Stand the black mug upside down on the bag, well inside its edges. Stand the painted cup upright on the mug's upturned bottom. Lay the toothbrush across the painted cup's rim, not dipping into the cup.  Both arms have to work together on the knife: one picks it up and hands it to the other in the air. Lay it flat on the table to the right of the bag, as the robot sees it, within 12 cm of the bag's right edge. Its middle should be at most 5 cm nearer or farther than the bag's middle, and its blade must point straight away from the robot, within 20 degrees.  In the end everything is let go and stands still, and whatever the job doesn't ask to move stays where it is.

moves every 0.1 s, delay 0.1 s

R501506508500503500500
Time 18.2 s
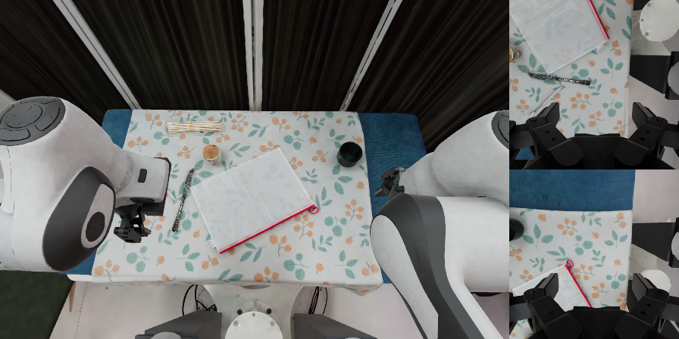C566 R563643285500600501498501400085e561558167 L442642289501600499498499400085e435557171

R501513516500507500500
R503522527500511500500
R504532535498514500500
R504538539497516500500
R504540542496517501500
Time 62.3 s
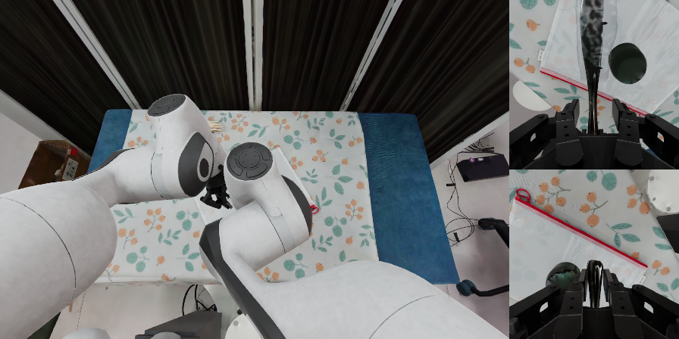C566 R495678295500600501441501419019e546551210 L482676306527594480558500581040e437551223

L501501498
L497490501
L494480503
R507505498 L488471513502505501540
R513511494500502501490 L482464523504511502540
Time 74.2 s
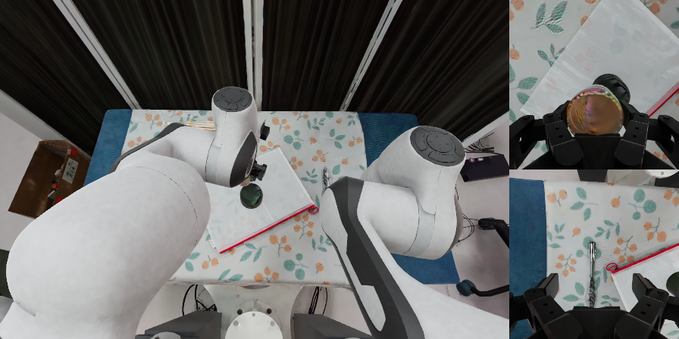C566 R556667295500600501400500496084e545552188 L488684326501600498591498459053e456557233

L508509487503501502490
L504512491503500502490
L502512494502499502490
L502512496502499502490
L503511497502499502490
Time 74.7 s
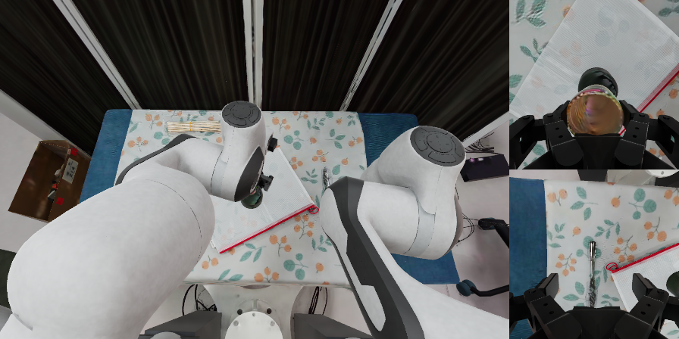C566 R556666295500600501400500496084e545552188 L491687321501600498590498456053e456556232

L503512499503499502490
L504513499503499502490
L503513500502499502490
L502512501502499502490
L501510503502498502490
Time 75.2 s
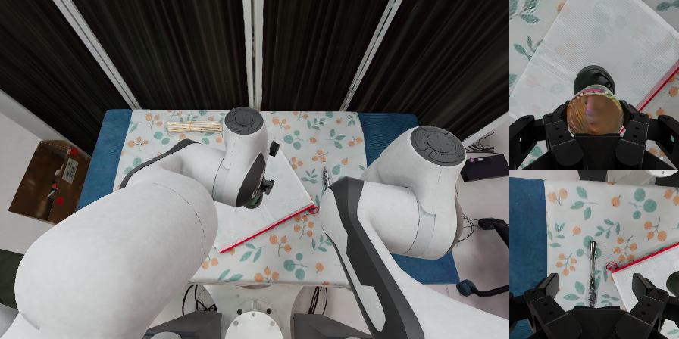C566 R556666295500600501400500496084e545552187 L492689319501600498589498454053e456556232

L501508504502498501490
L501508504502498501490
L501507504502498501490
L501507504502498501490
L501507503
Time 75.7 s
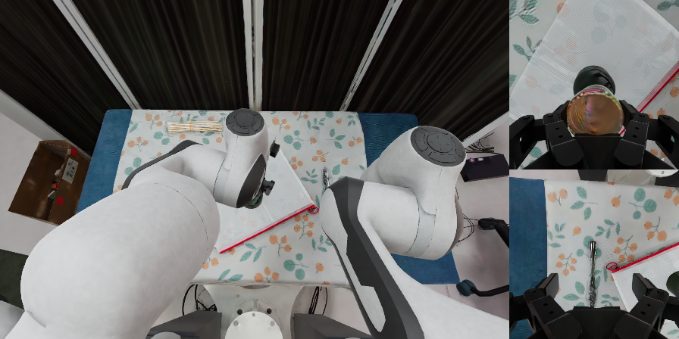C566 R556666295500600501400500496084e545552187 L492689319501600499589499454053e457556232

L501506502
L502503500
L502501500
hold
hold
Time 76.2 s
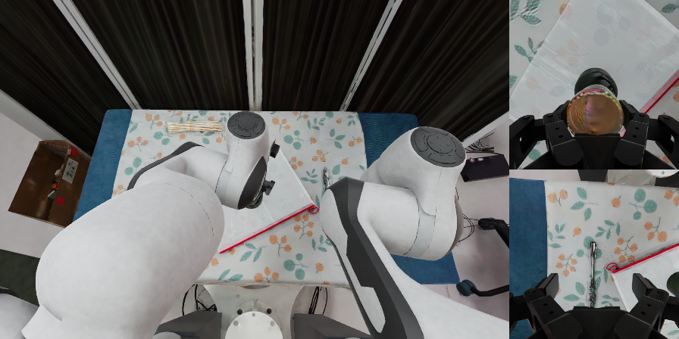C566 R556666295500600501400500496084e544552187 L492691320500600500590500456053e458557233

hold
hold
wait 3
L499500500500500500532
L499500500500500500532
L499500500500500500532
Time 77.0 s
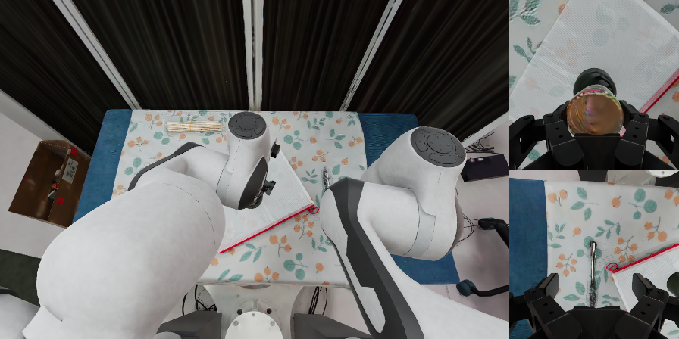C566 R556666295500600501400500496084e544552187 L493691320500600500590500456057e458557233

L499500500500500500524
L499499501500500500513
L499498501
L499497502
L500497501
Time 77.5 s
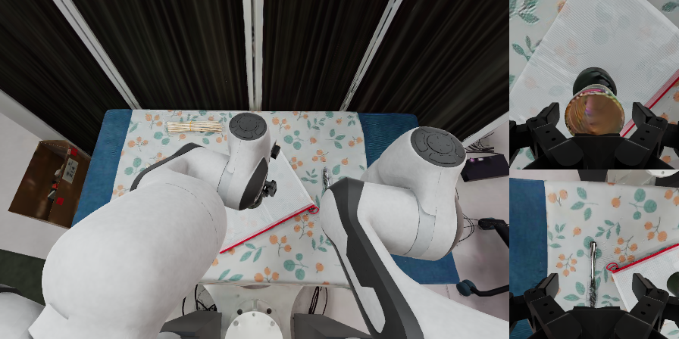C566 R556666295500600501400500496084e544552187 L493692319500600500590500456085e459557233

L500497501
L501497501
L501497501
L501498500
hold
L500488499
L500478499
L500456498
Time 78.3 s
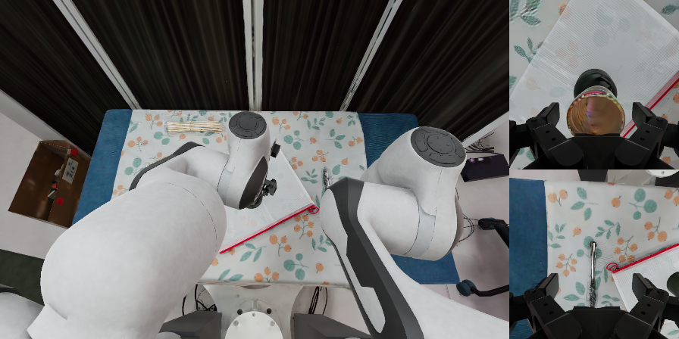C566 R556666295500600501400500496084e544552187 L493691320500600500590500456085e458557232

L498438497
L483443499500494501500
L467455500500487500500
L466476499500488501500
L459498499499487501500
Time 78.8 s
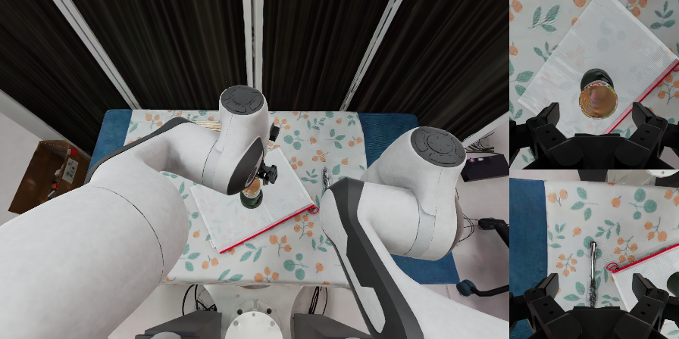C566 R556666295500600501400500496084e544552187 L491674322501600501593499462085e449553227

L457514499499485502500
L457520499499485503500
L455523501500483502500
L454524504501482502500
L457523505501483502500
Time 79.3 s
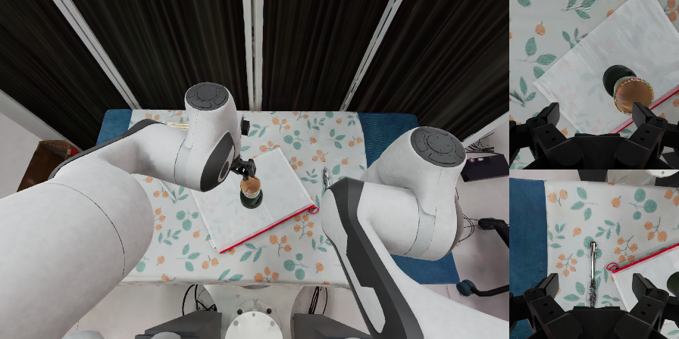C566 R556666295500600501400500496084e544552187 L476676323501600499598498481085e444552227

L456525506500482502465
L457526506500481502465
L460525507500482501467
L459527507500482501482
L457527507500481501500
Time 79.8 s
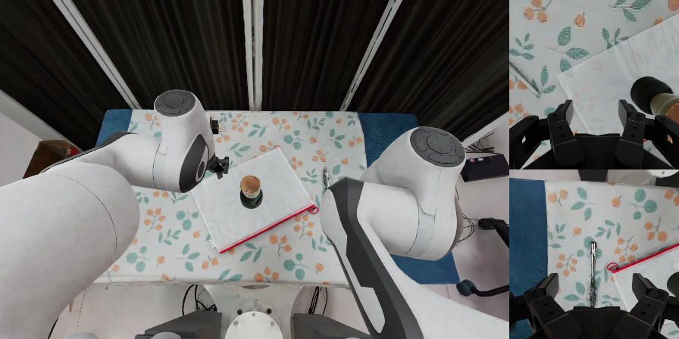C566 R556666295500600501400500496084e544552187 L461683326501600500600499503052e444553230

L459526506500482501500
L458526506500481501500
L457527506500481501500
L459526506499482502500
L457526506499481502500
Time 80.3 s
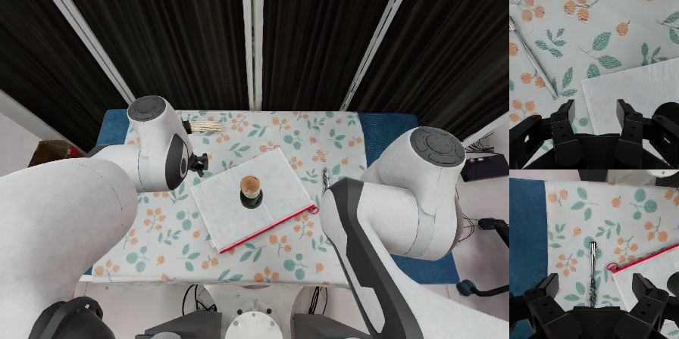C566 R556666295500600501400500496084e544552187 L446690328502600500597498526050e447555235

L456526508499481502500
L459524510500482502500
L458523511500482502500
L460522511499483502500
L464521510499484502500
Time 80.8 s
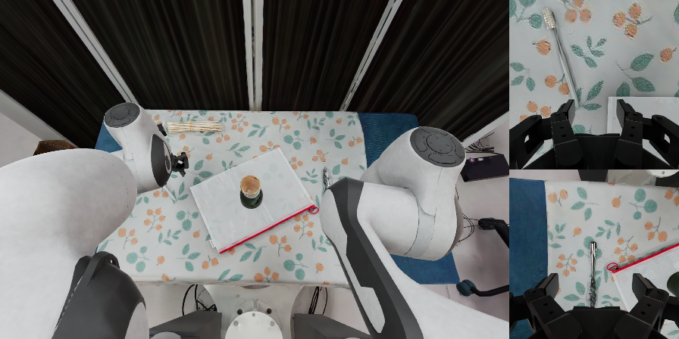C566 R556666295500600501400500496084e544552187 L431697330501600501588499547050e449559242

L471518509499487502500
L477517508499489501500
L482515507499491501500
L484514507499492501500
L486513506499493501500
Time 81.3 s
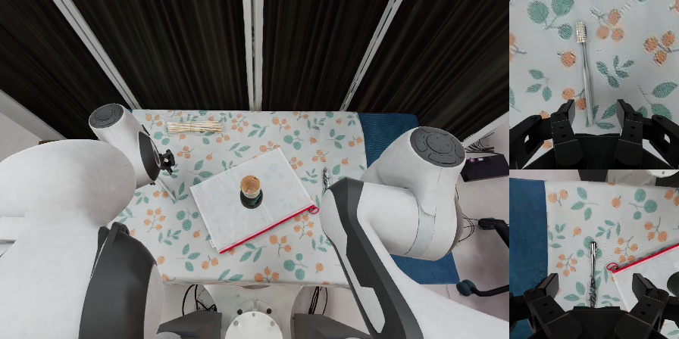C566 R556666295500600501400500496084e544552187 L421701332500600500580499560050e449562248

L488512505499494500500
L490512504499494500500
L490512504499495500500
L490512504499495500500
L492511503499496500500
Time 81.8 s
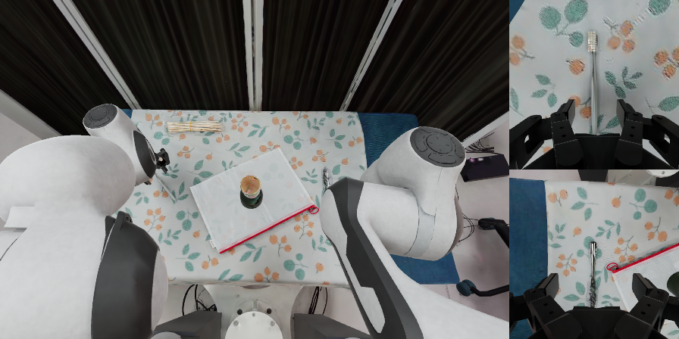C566 R556666295500600501400500496084e544552187 L417702333500600501576499565050e449563250

L495510503499497500500
L497509502
L499508502
L500508502
L499508502
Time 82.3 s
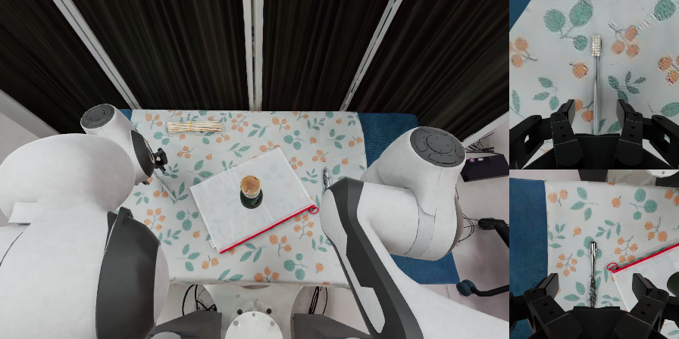C566 R556666295500600501400500496084e544552187 L415703333500600501575499566050e449564251

L499507501
L498505501
L499503501
hold
hold
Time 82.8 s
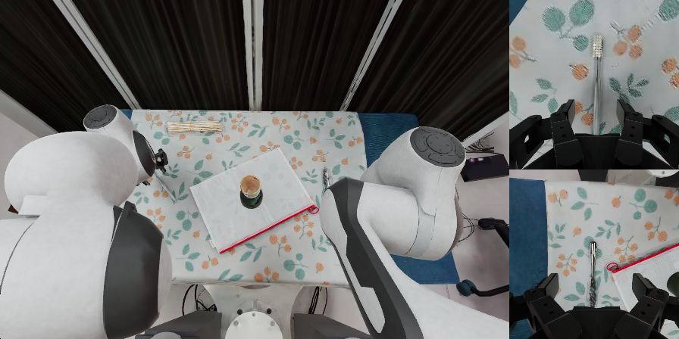C566 R556666295500600501400500496084e544552187 L415705333500600500574500567050e449565253

L501498500
L501498499
L501498499
L501498499
L501498499
L501498499
L501498499
L501498499
L501498499
L501498499
L501498499
L501498499
L501499499
L500499498
L500499498
L500500498
L500500498
L500500497
L500509498500499500486
L501516498500498500486
